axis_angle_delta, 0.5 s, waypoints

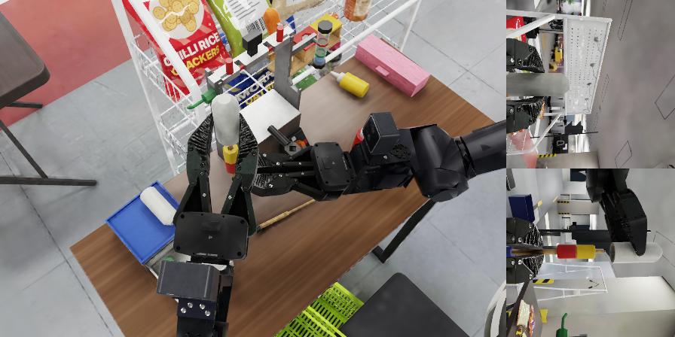R 428 127 201, 51 83 20, 85 -52 0, 7. L 435 137 344, 66 -70 27, -73 -69 0, 31. Camera 178 310 774, 38 -31 -87, -65 -76 -1

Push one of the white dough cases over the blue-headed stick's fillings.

right position: 0.0 0.0 0.1; gripper: 0.0
left position: -0.1 -0.1 -2.7; rotation: 0.94 -0.25 -0.22 0.4; gripper: 0.0
